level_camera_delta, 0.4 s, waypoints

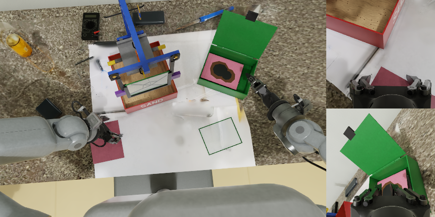R 311 917 347, -31 51 80, 63 74 -23, 21. L -188 1036 182, 29 92 26, 67 0 -75, 84. Camera 1044, 0 97 24, 100 0 0

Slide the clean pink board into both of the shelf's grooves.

R500500499500500500501 L494501478499500500499
